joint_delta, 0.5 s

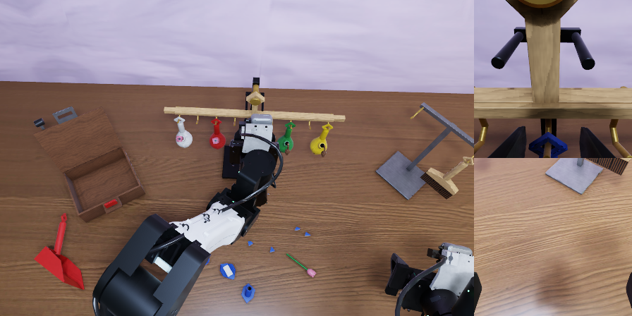R joints -18 24 28 -43 -5 -4, 203 -299 184, 76 -15 -63, -20 -98 0, 96. L joints -36 117 64 46 -32 -4, 503 13 200, 99 -4 -11, -4 -100 0, 40. Camera 66 59 849, 47 -1 -88, 1 -100 2

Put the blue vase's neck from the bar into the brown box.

L504504503494503500478
